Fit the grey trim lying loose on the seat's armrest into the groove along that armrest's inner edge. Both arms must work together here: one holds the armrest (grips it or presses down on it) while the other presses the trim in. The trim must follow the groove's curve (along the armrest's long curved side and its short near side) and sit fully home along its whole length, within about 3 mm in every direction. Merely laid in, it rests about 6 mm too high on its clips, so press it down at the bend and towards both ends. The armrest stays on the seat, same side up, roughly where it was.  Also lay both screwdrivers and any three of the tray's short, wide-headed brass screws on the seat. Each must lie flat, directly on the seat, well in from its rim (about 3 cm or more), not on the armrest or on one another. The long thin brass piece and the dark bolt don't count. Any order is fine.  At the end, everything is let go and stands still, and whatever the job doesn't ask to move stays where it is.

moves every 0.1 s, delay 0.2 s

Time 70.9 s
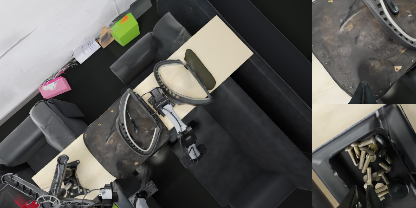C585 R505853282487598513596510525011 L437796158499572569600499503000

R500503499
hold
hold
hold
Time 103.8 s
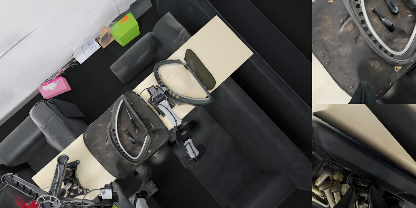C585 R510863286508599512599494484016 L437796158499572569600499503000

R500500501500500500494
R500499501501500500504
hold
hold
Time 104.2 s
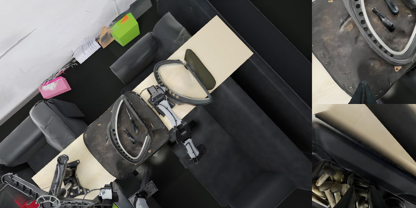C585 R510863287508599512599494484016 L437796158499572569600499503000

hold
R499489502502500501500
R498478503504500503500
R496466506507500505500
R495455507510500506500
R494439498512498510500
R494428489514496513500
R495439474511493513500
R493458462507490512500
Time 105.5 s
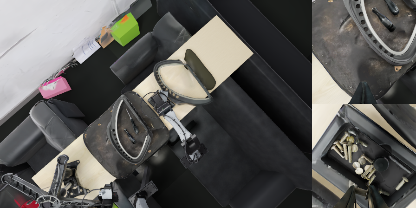C585 R510843277494597525599509492016 L437796158499572569600499503000

R491485449501486512500
R491488449501486512500
R491492448500486512500
R492495448499486511500
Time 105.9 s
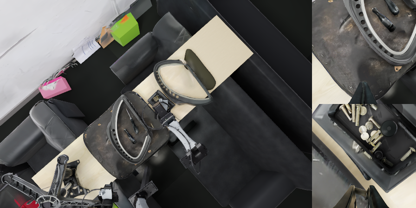C585 R509842262483596524599517504016 L437796158499572569600499503000

R492497449499486511500
R492498449500487512500
R493503452499488510500
R494506457498489509500
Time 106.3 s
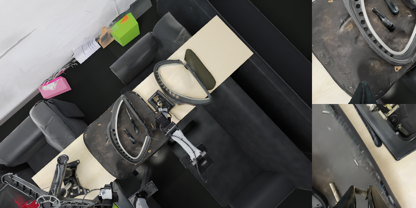C585 R508842248472594521596525515016 L437796158499572569600499503000

R495509464497491507500
R496508469497492506500
R496504475498493506500
R497503481498495504500
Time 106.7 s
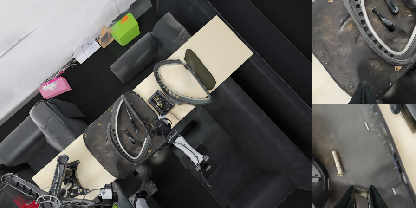C585 R507846236466592516592530524016 L437796158499572569600499503000

R497504485497496503500
R498505488497497502500
R498507489497497501500
R499509489496497500500
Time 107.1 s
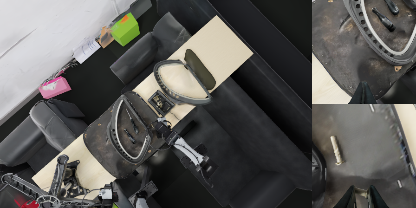C585 R507848233465592514591531526016 L437796158499572569600499503000

R499511488496497500500
R499511488496497500500
R499508489497498501500
R498506490497498501500
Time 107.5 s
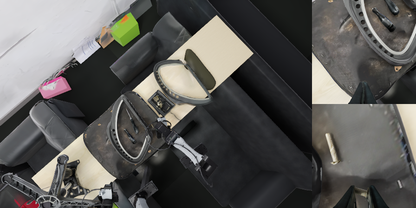C585 R507850232466593512592530526016 L437796158499572569600499503000

R498504491498498502500
R498504491498498502500
R498503491498498502500
R498503491498498502500
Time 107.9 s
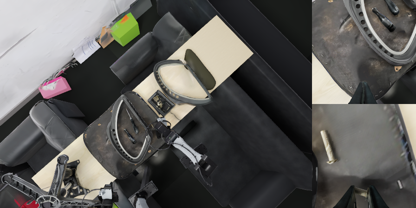C585 R507851231467594511592530526016 L437796158499572569600499503000

R498501493498498502500
R498499496
R499498498
R499498499
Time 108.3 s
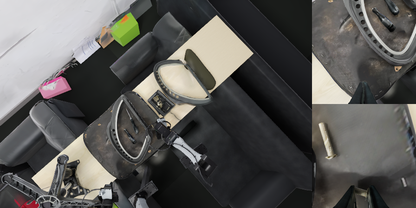C585 R507852230466594509591531527016 L437796158499572569600499503000

R500498500
R500497501
R500498501
R500498501
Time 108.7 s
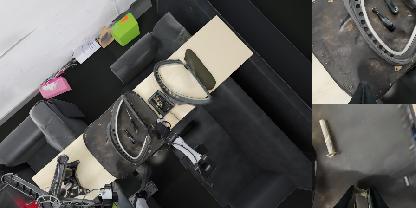C585 R507852229465593508591532527016 L437796158499572569600499503000

hold
hold
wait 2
R500500500500500499514
R500500500500500499512
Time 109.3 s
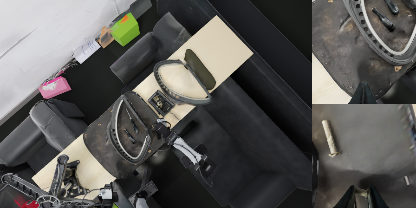C585 R507852229465593508591532527016 L437796158499572569600499503000

R500500501500500500507
hold
hold
hold
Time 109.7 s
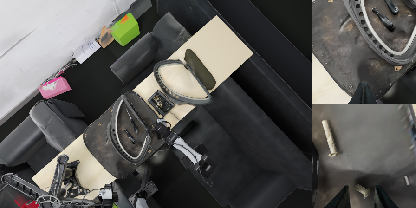C585 R507852229465593508591532527027 L437796158499572569600499503000

R499486507504499503500
R497472514508497506500
R497471529510494503500
R498476541509491498500
R499484548508488494500
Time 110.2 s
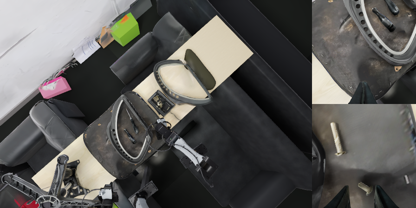C585 R507849230462592511589533530027 L437796158499572569600499503000

R500495534505490494500
R501500535505489493489
R501501539505488492489
R502501549506487491495
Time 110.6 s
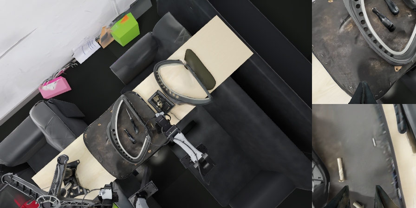C585 R506844241464592514588529539027 L437796158499572569600499503000

R502502536505490492500
R503503536505490492500
R503504540505489491500
R504507550505488490500
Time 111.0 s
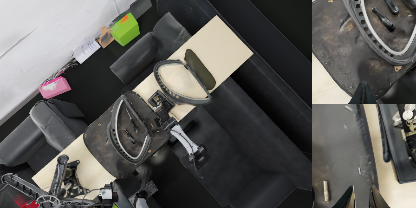C585 R506844253469594513585521549017 L437796158499572569600499503000

R505507537504491492500
R505508537503490491500
R505508539503489490500
R504510545504489491500
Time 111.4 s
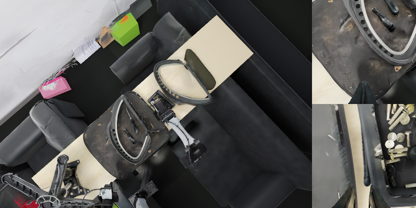C585 R506845264475596513580513558017 L437796158499572569600499503000

R507512536503491491500
R508513529501492492500
R506513525500493493500
R506514523500495494500
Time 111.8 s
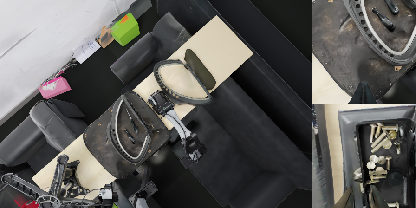C585 R506847275482597513574505568017 L437796158499572569600499503000

R506514519500496494500
R507512516500497495500
R506511515500498495500
R506511514499498495500
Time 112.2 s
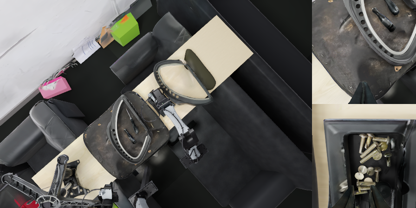C585 R506850280485598512570502572017 L437796158499572569600499503000

R506511514499498495500
R507512514499499496500
R507510512499499497500
R507508509
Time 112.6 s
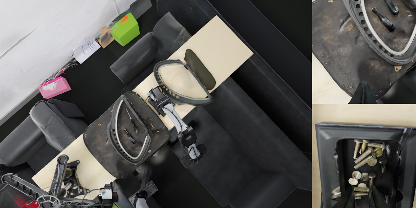C585 R506851283487599511567500574017 L437796158499572569600499503000

R506507507
R505507507
R505507506
R505507506499502498500
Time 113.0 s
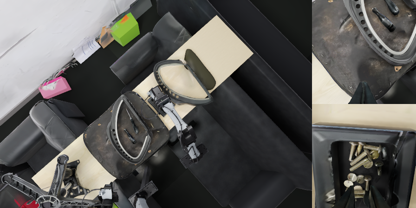C585 R507852284488599511566499575017 L437796158499572569600499503000

R505507504
R503504503
R501501502
hold
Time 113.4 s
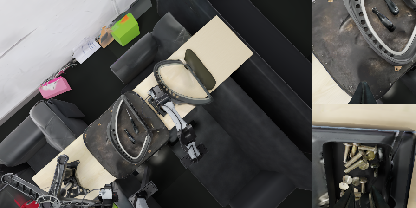C585 R508854285490599510566499575017 L437796158499572569600499503000

hold
hold
hold
R501507498498500499500
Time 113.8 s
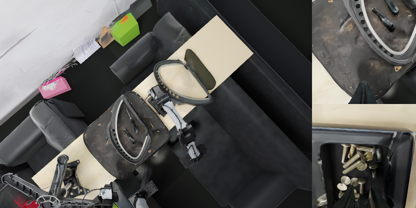C585 R508854286490599511566499575017 L437796158499572569600499503000

R502513497497500498500
R502516497497500497500
R502511498498500498500
R501509498498500499500
R501507498498500499500
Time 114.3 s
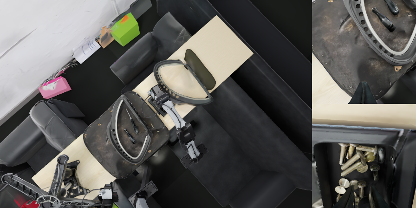C585 R508857285492599508566499575017 L437796158499572569600499503000

R501509497
R501510497497500499500
R502509497497500499500
R501509497
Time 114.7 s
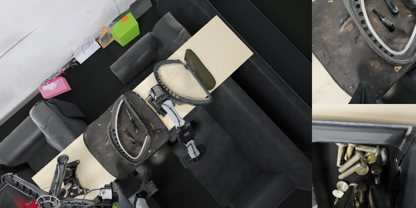C585 R509860285493600506566500575017 L437796158499572569600499503000

R501506499
R500502499
R500502498
R500502498
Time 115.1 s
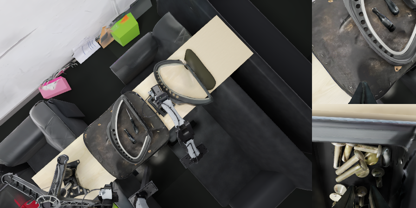C585 R509862284495600504567500575017 L437796158499572569600499503000

R500502498
R501502498
R501502498
R501502498
R501502498
R501502498
R501502498
R501502498
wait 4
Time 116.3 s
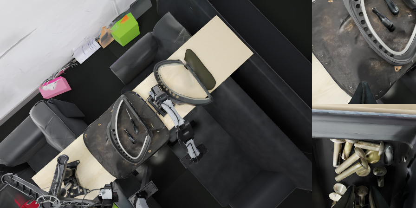C585 R510863284495600503567501575017 L437796158499572569600499503000

R499499501500500500483
R499499501500500500483
R499499501500500500491
R499499501500500500491
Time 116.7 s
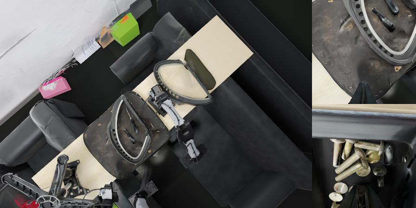C585 R510863284495600503567501575010 L437796158499572569600499503000

R499499501500500500491
hold
R499499501
R499498502
R499499502
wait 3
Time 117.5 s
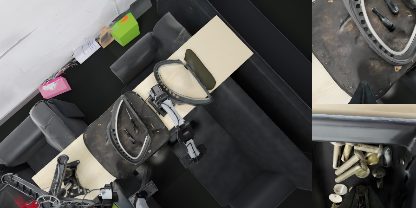C585 R510863284495600504567501575010 L437796158499572569600499503000

R499488502503500501491
R498477504505500503491
R497466505508500504491
R496455506510500506491
R495437501513498508491
R494425493515496510491
R494426474514491511491
R494435458512487511491
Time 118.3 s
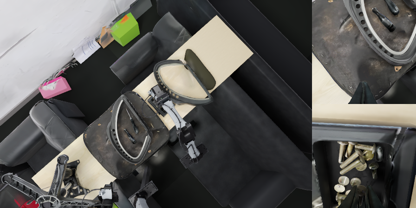C585 R509856285492599508567499575010 L437796158499572569600499503000

R491452450509484510491
R488465449506483509491
R489472452505484508491
R491481465503488506491
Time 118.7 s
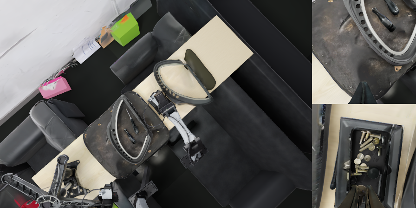C585 R509834276480596522559494580010 L437796158499572569600499503000

R491481465504488507491
R492481460505487508491
R492479451505485509491
R492480463505488508491
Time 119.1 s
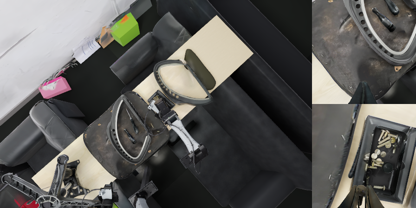C585 R507829267474594522551494586010 L437796158499572569600499503000

R492482463505488508491
R493486459504487508491
R493486449504485508491
R493486462504488508491
